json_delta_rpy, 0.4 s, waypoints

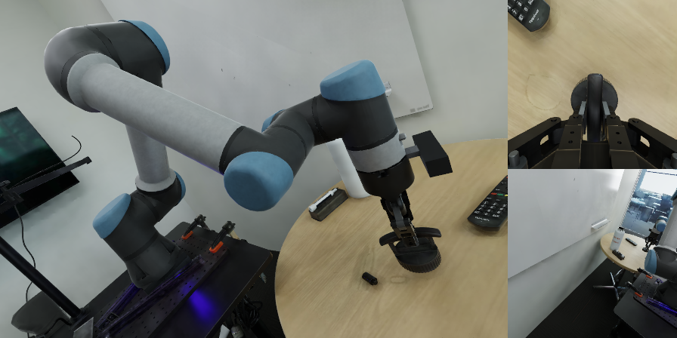R 592 286 102, 0 0 -100, 40 -92 0, 16. Camera 771 -50 455, -79 54 -31, 61 63 -48

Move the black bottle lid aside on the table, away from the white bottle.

{"arm": {"position": {"x": -58.3, "y": -98.3, "z": -4.6}, "rotation": {"roll": 0.0, "pitch": 0.2, "yaw": 16.3}, "grip": 0.00}}
